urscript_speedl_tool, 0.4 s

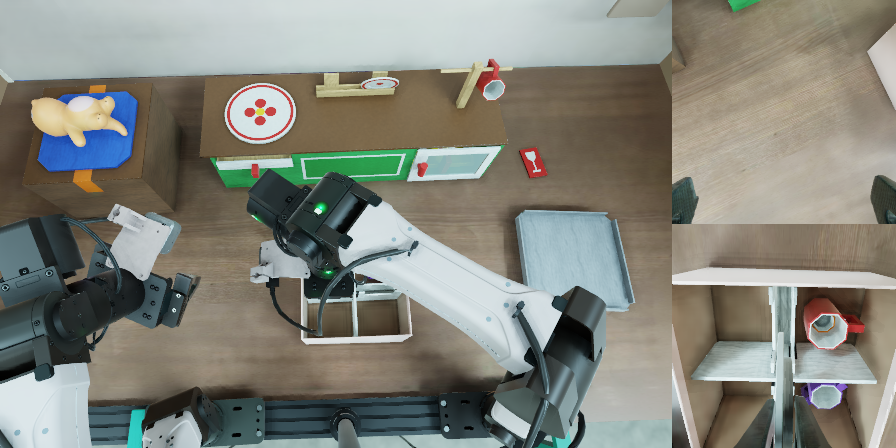R -9 611 147, -1 100 0, -4 0 100, 6. L -239 561 137, 18 87 47, 93 1 -37, 84. Camera 791, 0 94 35, 100 0 0

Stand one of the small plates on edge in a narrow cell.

speedl(in_tool([0.006, -0.005, 0.065, -0.07, -0.01, -0.01]), a=5) # right
rq_move(255) # right
speedl(in_tool([0.000, 0.000, 0.000, 0.00, 0.00, 0.00]), a=5) # left
rq_move(25) # left
